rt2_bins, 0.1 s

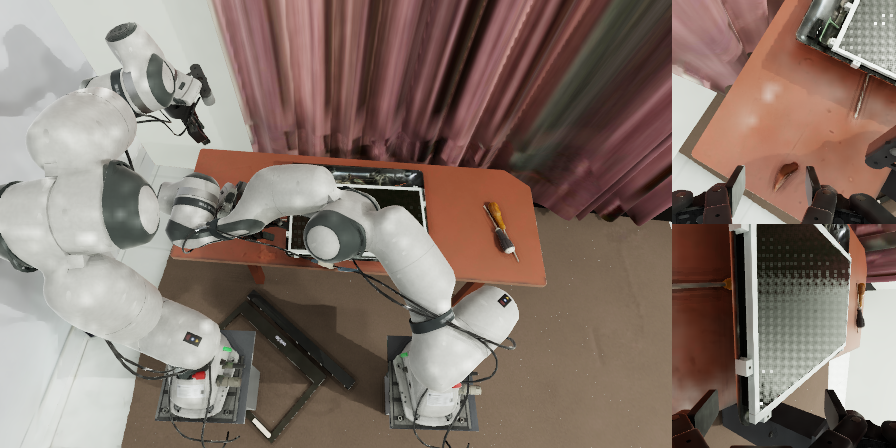R 346 119 111, 2 -82 -57, 2 -57 82, 89. L 554 340 296, 9 -18 -98, -90 -44 0, 55. Camera -180 -41 1171, 47 0 -88, 3 -100 2

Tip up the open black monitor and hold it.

0 127 128 122 129 128 128 63 128 128 128 128 128 128 97
